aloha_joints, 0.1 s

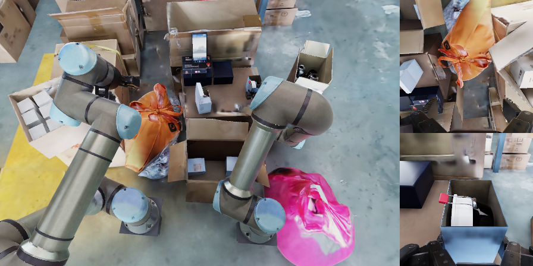R joints 68 -54 123 -209 -65 161, 681 -258 379, 80 13 -58, 16 -99 0, 66. L joints 72 -127 113 -105 -82 -16, 374 307 732, 49 0 -87, 0 100 -1, 88. Camera -178 -3 1403, 49 2 -87, 7 -100 1
[1.249, -2.223, 1.971, -1.825, -1.426, -0.275, 1.00, 1.189, -0.941, 2.154, -3.655, -1.138, 2.818, 0.75]

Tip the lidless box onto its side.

[1.249, -2.223, 1.971, -1.825, -1.426, -0.275, 1.00, 1.221, -1.073, 2.100, -3.310, -1.224, 2.778, 0.74]
